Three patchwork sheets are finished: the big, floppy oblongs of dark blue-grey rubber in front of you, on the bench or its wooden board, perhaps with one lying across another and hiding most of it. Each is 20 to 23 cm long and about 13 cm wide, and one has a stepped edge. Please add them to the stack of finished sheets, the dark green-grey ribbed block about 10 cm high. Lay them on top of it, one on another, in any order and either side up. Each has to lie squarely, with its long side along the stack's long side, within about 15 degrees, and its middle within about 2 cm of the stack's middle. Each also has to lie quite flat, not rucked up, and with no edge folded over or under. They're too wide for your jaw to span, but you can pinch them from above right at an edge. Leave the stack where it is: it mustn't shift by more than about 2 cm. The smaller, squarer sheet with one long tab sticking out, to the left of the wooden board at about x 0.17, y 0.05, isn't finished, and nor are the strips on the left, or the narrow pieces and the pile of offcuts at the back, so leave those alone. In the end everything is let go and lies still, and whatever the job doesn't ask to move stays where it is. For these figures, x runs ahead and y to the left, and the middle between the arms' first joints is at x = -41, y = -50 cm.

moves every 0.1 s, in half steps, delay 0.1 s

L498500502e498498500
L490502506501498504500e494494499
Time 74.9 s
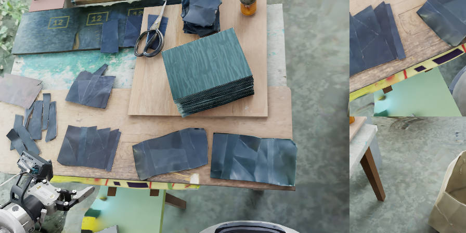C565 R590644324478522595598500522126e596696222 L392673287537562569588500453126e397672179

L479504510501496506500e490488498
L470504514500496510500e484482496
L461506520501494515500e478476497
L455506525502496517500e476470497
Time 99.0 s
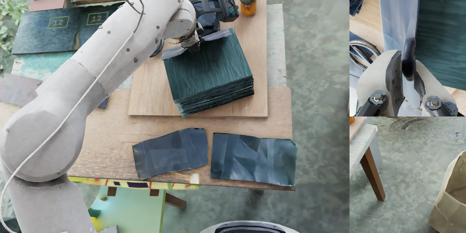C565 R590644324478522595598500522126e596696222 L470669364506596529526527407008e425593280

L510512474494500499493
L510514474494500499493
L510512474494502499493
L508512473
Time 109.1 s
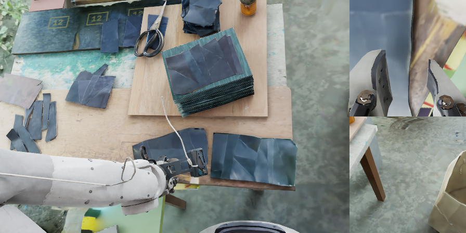C565 R590644324478522595598500522126e596696222 L445715293509595529519527406031e401587264

hold
hold
L498500500500500500468
L498500500500500500468
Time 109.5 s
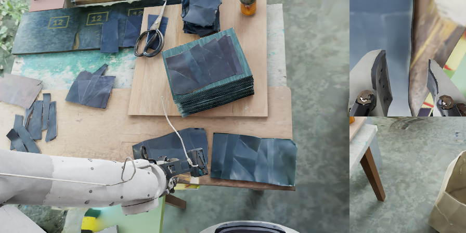C565 R590644324478522595598500522126e596696222 L445715293509595529519527405019e401587264

L498500500500500500482
L500500500500500500493
L500500500500500500493
L500500500500500500493
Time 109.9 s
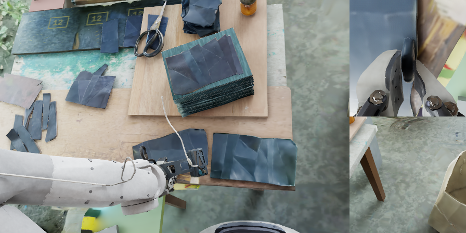C565 R590644324478522595598500522126e596696222 L445715293508595529519527405008e400586263

L500474500
L500450500
L502462502
L502486502
hold
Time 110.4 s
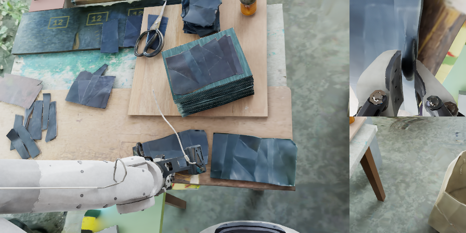C565 R590644324478522595598500522126e596696222 L445709293508595529519527406008e399582259

hold
hold
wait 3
L504464517502500500493
L508428535506498501493
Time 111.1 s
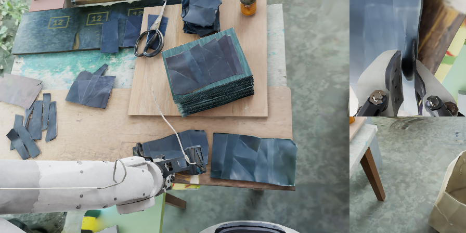C565 R590644324478522595598500522126e596696222 L445705294508596528519526405008e399580254

L514402555512498501493
L514396556512500501493
L513392558512500501493
L512392554512498501493
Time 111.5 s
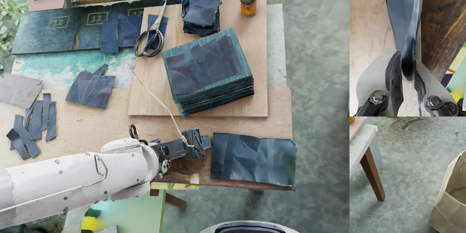C565 R590644324478522595598500522126e596696222 L447688301506595532520530407008e398574245

L511388552512498501493
L512388548510498500493
L513394560512498501493
L515400571514500503493
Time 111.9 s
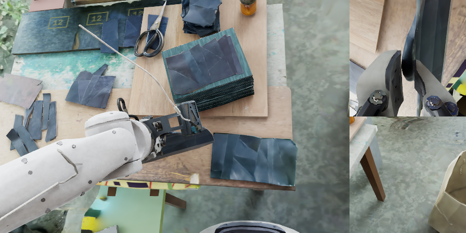C565 R590644324478522595598500522126e596696222 L449665312505593538521536409008e400569237

L519418586512498503493
L523432596510498500493
L516462571506498501493
L510484545
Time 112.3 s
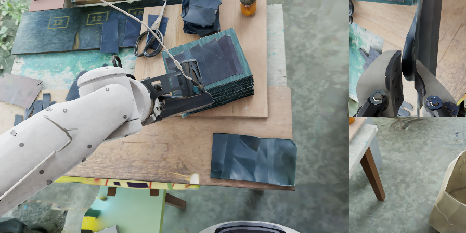C565 R590644324478522595598500522126e596696222 L452654327503590542522541411008e406567240

L507494532
L507494532504500501493
L509494533
L509494531
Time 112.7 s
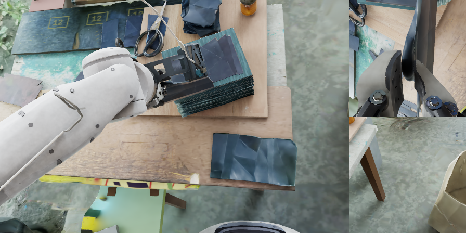C565 R590644324478522595598500522126e596696222 L453653333503590544521542412008e409567244

L509492533
L508494527502500498493
L508496527
L507496530504500501493
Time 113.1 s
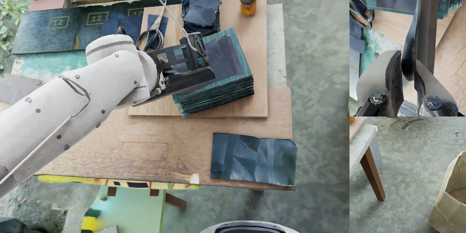C565 R590644324478522595598500522126e596696222 L454652337503590544522542412008e411567247

L509496533
L511496533
L509496533504498501493
L509496533
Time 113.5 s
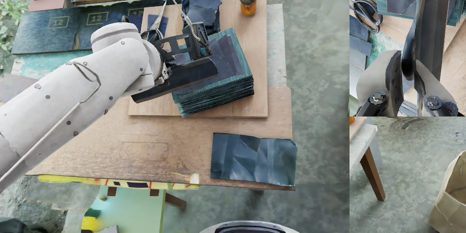C565 R590644324478522595598500522126e596696222 L456651343502589546522544413008e414568251

L511496531
L508498527
L508498527
L509498531504500499493
